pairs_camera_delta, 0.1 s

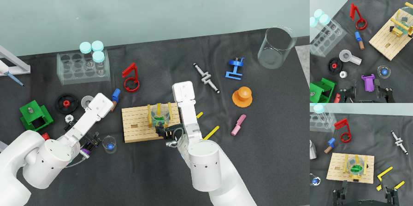R 54 53 1000, -18 -30 94, 97 -20 12, 69. L -175 72 1001, 15 -19 97, 76 65 1, 38. Camera 1083, 0 -44 -90

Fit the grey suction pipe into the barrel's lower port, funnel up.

R: position x=+35 y=+1 z=-2 rotation rx=+0.4 ry=+0.5 rz=-1.9 grip=+1 | L: position x=+0 y=-5 z=+4 rotation rx=+0.0 ry=-1.3 rz=+3.7 grip=+1
